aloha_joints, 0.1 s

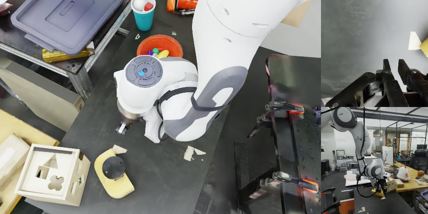R joints -6 50 -3 -113 -23 175 36, 616 -75 110, 20 -9 -98, 39 92 -1, 19. Camera 503 243 868, 2 -45 -89, -100 -7 1
[-0.104, 0.873, -0.054, -1.978, -0.396, 3.061, 0.634, 0.21]

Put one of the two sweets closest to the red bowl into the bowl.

[-0.214, 0.864, -0.017, -2.007, -0.392, 3.065, 0.584, 0.22]
